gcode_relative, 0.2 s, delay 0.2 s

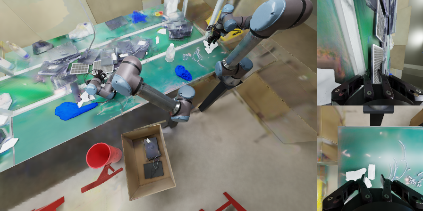R 392 -303 873, 0 0 -100, 0 100 0, 55. L 596 776 816, 81 -30 -50, 49 -13 86, 30. Camera -263 629 1728, 34 -17 -93, -46 -89 0

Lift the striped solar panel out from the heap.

T1 G91 G1 X0.0 Y0.0 Z0.0 A0.0 B0.0 C0.0 S55.3
T2 G91 G1 X5.7 Y-2.1 Z-0.1 A0.0 B0.0 C0.0 S30.2
